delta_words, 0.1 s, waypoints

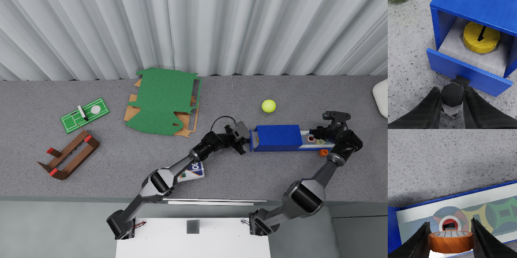R 556 928 368, 11 88 47, 98 -2 -19, 36. L 229 992 363, 66 68 32, 44 0 -90, 20. Camera 1056, 0 92 38, 100 0 0

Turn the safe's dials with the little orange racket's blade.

R left 6 down 3 away 7 tipaway 3 tipleft 2 close 36 L right 0 cw 1 close 19
